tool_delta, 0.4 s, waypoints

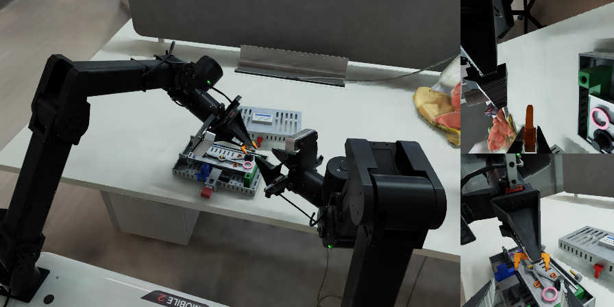R 81 567 568, -68 4 74, 73 17 66, 51. L 38 574 620, 76 50 -41, -44 86 24, 8. Camera 690, 0 70 71, 100 0 0

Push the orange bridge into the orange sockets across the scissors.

R478463453481475483501 L491523494432476497492
